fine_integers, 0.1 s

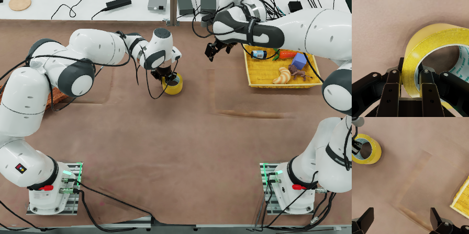R 475 -199 281, 0 0 -100, 49 -87 0, 88. L 508 49 36, 1 -1 -100, -20 -98 1, 21. Camera -254 18 1129, 45 -2 -89, -1 -100 2
47451,-19902,28149,-30366,-8013,-34,8820,50805,4908,3649,31167,-3174,106,2067

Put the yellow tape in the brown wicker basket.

47443,-19893,28154,-30356,-8012,-32,8819,49950,9436,9063,31236,-3193,-75,19
